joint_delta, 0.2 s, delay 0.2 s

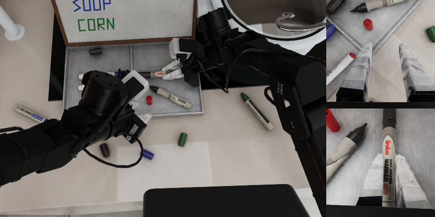R joints 26 149 -121 27 47 -54, 445 20 19, -3 83 -56, 100 4 1, 16. L joints -37 100 -50 -6 -4 8, 314 82 96, 45 -48 -75, -72 -70 1, 35. Camera 99 39 684, 35 -1 -94, -3 -100 0

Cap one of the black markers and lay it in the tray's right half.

R511513473505490515484 L500498502501500500501
